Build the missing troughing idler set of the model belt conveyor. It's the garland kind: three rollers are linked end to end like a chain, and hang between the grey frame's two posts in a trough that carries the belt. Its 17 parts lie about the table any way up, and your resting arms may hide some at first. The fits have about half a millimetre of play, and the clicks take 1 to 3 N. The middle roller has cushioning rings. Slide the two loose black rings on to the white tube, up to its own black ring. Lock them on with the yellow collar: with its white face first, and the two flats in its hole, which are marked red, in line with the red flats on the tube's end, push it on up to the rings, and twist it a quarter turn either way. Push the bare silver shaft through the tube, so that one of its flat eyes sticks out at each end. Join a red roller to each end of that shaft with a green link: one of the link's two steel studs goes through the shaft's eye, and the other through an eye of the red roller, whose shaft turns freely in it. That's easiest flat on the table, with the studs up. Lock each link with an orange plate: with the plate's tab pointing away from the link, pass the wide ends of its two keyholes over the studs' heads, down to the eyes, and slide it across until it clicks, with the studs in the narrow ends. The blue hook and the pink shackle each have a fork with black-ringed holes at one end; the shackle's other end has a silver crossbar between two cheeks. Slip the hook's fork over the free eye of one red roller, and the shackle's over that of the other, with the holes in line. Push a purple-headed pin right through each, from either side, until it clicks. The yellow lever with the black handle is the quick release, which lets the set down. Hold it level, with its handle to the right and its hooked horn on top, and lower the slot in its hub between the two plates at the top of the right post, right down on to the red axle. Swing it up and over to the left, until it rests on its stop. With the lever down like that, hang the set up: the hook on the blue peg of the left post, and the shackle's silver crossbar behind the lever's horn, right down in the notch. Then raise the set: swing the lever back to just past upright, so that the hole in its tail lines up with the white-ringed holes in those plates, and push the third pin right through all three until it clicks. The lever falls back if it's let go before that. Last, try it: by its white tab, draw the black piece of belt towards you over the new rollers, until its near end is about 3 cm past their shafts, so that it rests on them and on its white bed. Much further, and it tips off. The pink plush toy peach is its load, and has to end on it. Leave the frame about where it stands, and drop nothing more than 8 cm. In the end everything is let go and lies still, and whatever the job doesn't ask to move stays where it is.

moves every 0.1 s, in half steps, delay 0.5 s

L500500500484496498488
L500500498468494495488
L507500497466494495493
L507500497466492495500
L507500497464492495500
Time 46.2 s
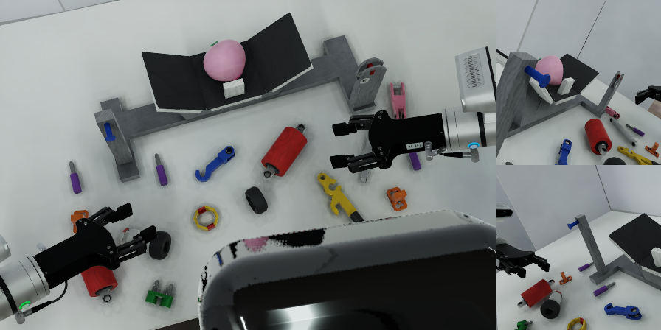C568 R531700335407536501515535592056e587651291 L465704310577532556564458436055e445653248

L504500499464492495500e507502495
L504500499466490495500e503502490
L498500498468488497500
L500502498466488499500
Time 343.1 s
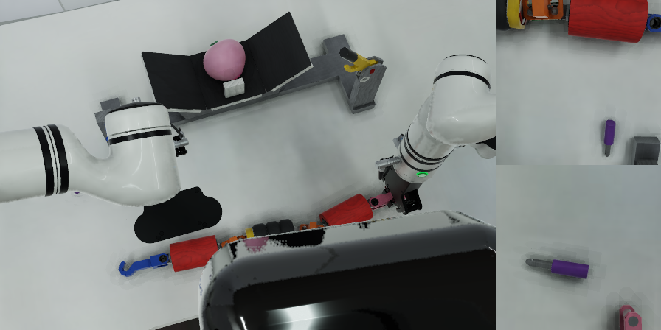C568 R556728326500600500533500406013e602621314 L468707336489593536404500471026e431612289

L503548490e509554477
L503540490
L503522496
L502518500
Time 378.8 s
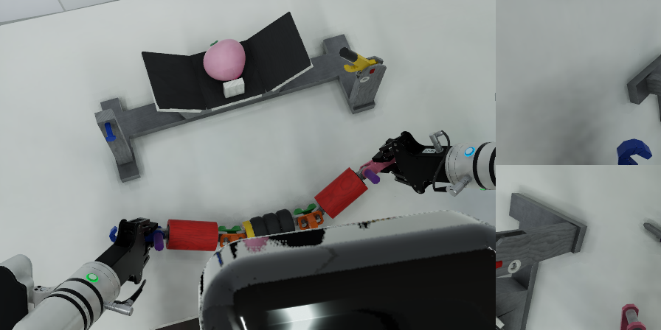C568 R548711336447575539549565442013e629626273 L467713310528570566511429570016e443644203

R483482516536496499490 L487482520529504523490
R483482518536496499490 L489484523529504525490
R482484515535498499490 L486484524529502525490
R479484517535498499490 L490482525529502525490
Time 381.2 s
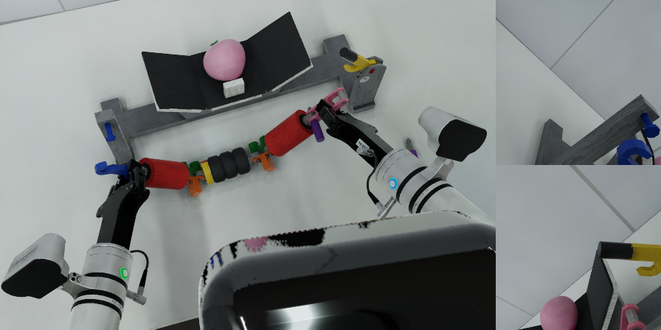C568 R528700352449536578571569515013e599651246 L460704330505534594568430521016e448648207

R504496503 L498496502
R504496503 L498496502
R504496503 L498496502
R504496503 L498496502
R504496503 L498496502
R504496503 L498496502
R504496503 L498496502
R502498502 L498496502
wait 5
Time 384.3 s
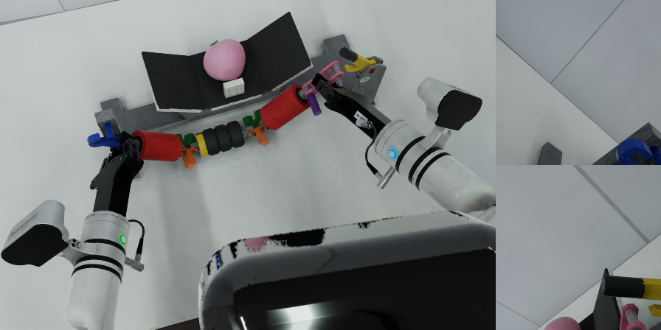C568 R527699363444531577568570521013e603651260 L457703340500534594570432524016e453652214

R504498501 L504498501
R508496503 L506496501
R508496503 L504496501
R508498503 L504496501
R508496503 L504496501
R506496501 L504496501
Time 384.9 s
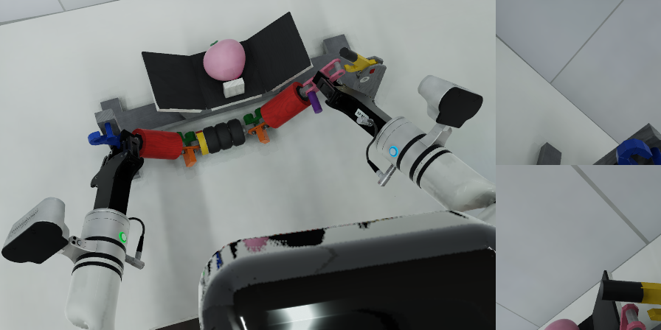C568 R528700363444531577568570521013e603651260 L457703340501534594569432524016e453652214

R508498501 L506496501
R510500503 L508496503
R506500503 L506498503
R504502501 L506498501
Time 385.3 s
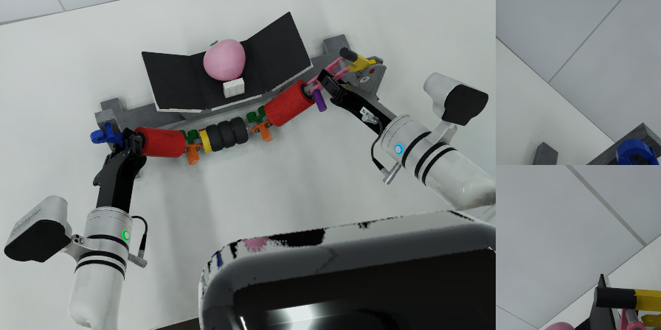C568 R530699364444532577568570520013e605650261 L458702341501534594569432524016e455652214

R504506501 L508498501
R504506501 L508498501
R504506501 L506500501
R506508501 L504500501
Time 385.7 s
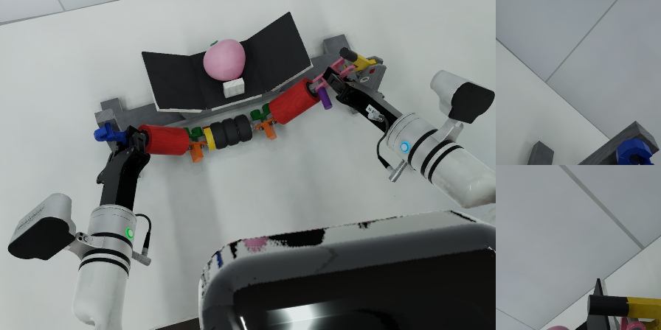C568 R531699364444532577568570521013e606650262 L459701341501534594569432524016e456653214

R504506501
R502504500 L504500501
R504506501 L506500501
R504506501
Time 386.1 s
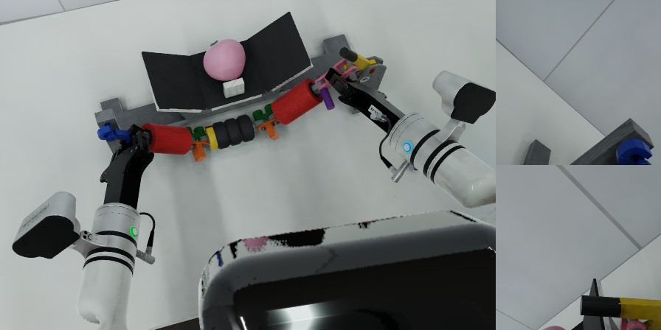C568 R532700365444531577568570521013e607649262 L461701342501534594569432524016e458653214

hold
hold
hold
hold
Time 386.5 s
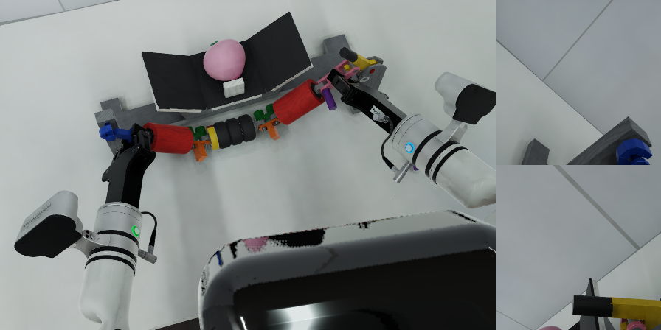C568 R534701365444532577568570521013e607649263 L461701342501534594569432524016e458653214

R498500500500500500514 L500500500500500500514
R498500500500500500509 L500502500500500500510
R515490478501502496506 L500492472500500500507
R533482454501504492500 L501484441
R529498466499502494500 L495494455
R526502476502506484506 L494506483
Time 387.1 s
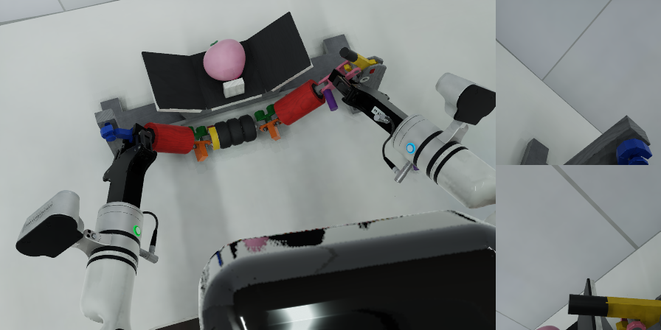C568 R534701365444531577568570521014e608649262 L461701342500534594569432524017e459652213

R526492474506512473506 L502506498
R538496459501512468500 L502506498
R550504451495510467500 L502506498
R558508448493506469500 L502504498
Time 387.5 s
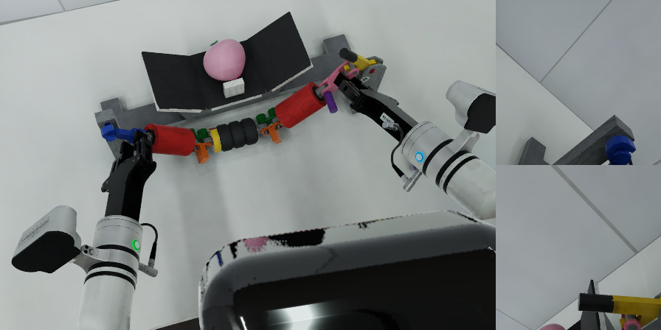C568 R538699360446532578570568520021e607648254 L461698335500533594569432524025e458651209

R559510446490504472500 L502504498
R550510453491502476500e484476447 L502504498
R550512453491500476500e479476448 L502504498
R552510451489504480500 L502504498
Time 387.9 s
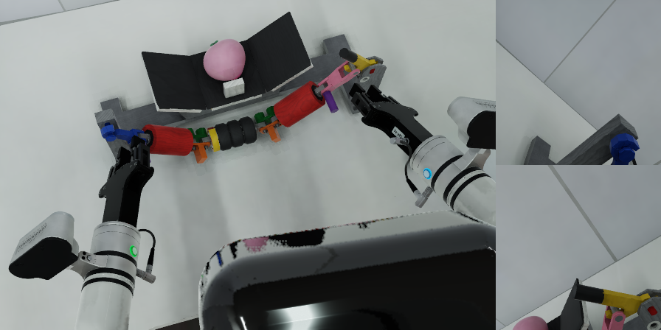C568 R545696353459540582585550518027e602647241 L461698335500533594569432524025e458650207

R545510454491502480500
R542528460489500476500
R540548460488498474500
R531542468491498480500
